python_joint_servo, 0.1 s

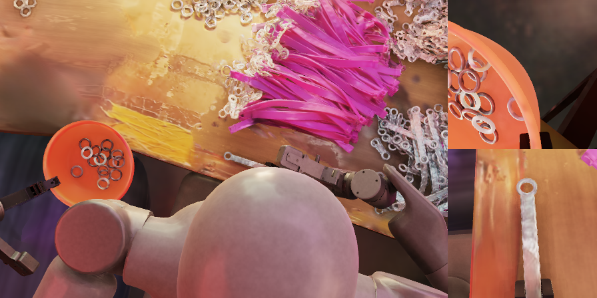R joints 4 56 -46 -128 15 29 38, 208 -14 27, 2 74 -68, 100 -3 0, 13. L joints 84 15 -70 -114 120 -65 53, 33 443 81, 51 -34 -79, -47 66 -59, 8. Camera 70 60 1047, 15 4 -99, 28 -96 0
right.servo_j([0.064, 0.980, -0.796, -2.234, 0.258, 0.510, 0.670])
right.gripper.move(0.013)
left.servo_j([1.464, 0.254, -1.220, -1.990, 2.092, -1.135, 0.927])
left.gripper.move(0.008)

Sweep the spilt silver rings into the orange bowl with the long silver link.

right.servo_j([0.054, 0.981, -0.800, -2.205, 0.252, 0.482, 0.670])
right.gripper.move(0.000)
left.servo_j([1.420, 0.326, -1.231, -1.985, 1.414, -1.179, 0.278])
left.gripper.move(0.000)
